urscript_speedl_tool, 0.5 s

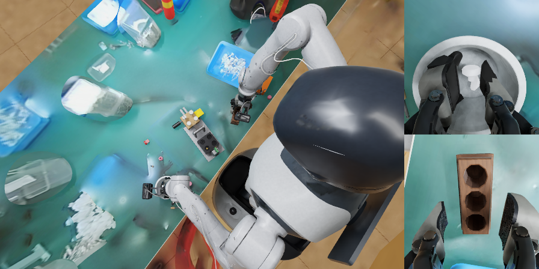R 198 1108 350, -8 94 -33, -97 0 24, 60. L -184 1135 -33, -42 91 -1, -1 1 100, 18. Camera 1179, 1 98 20, 100 -1 0

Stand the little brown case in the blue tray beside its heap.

speedl(in_tool([-0.014, 0.000, 0.034, 0.00, 0.01, -0.01]), a=5) # right
rq_move(204) # right
speedl(in_tool([0.000, 0.000, 0.000, 0.00, 0.00, 0.00]), a=5) # left
rq_move(248) # left
